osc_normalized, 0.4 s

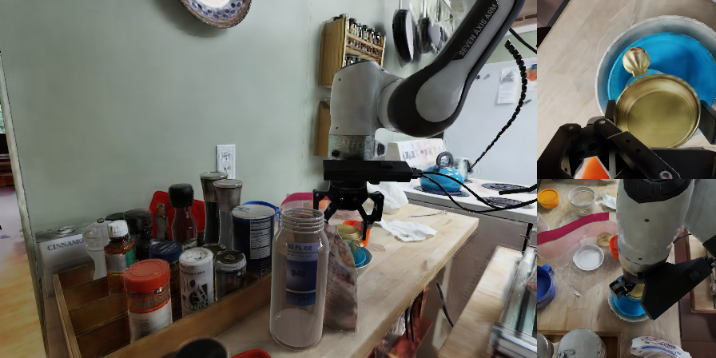R 343 289 86, 1 -3 -100, 76 65 -1, 73. Camera 64 763 315, 73 -65 -20, -67 -75 2

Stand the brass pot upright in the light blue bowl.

[-0.004, 0.001, -0.071, 0.000, 0.000, 0.000, 0.24]
